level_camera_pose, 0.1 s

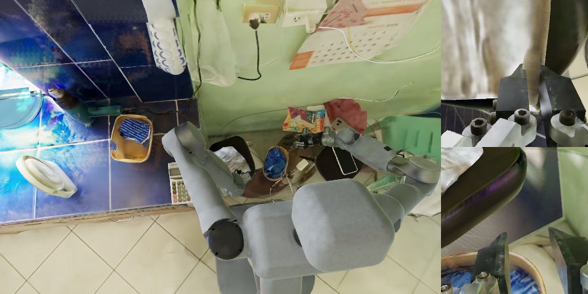R 334 1399 392, -84 53 10, 21 14 97, 29. L 49 1464 190, -1 98 19, 44 17 -88, 9. Camera 1569, 0 97 25, 100 0 0
R584850348416553510521514597029 L512866298499598519544517412009

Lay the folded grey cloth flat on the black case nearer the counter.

R584850348416553510521514597030 L512866297499598518544517412034
